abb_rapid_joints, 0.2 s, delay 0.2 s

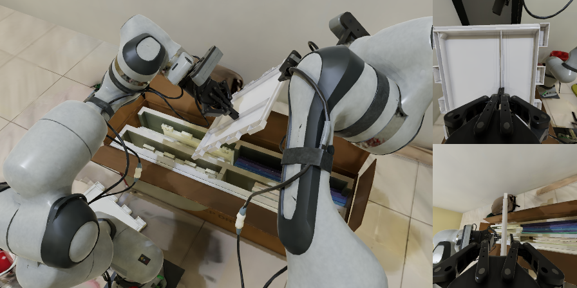R joints 3 -33 3 -104 32 101 14, 421 -40 794, 40 53 -74, 3 -82 -57, 45. L joints -4 -28 12 -124 -48 91 98, 409 85 635, 3 -82 -58, -100 -3 -1, 3. Camera -109 -115 1282, 52 25 -82, 44 -90 0
T_ROB_R: MoveAbsJ [3.1,-32.6,3.1,-103.8,32.1,100.6,13.5], vmax, fine, tool0;
T_ROB_R: g_MoveTo 44.5;
T_ROB_L: MoveAbsJ [-4.2,-27.7,12.4,-123.7,-48.4,90.9,97.7], vmax, fine, tool0;
T_ROB_L: g_MoveTo 3.1;

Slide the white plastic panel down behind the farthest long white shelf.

T_ROB_R: MoveAbsJ [3.0,-32.7,3.1,-104.1,32.1,100.7,13.5], vmax, fine, tool0;
T_ROB_R: g_MoveTo 45.1;
T_ROB_L: MoveAbsJ [-4.0,-28.2,12.5,-124.3,-48.4,90.8,97.6], vmax, fine, tool0;
T_ROB_L: g_MoveTo 0.0;
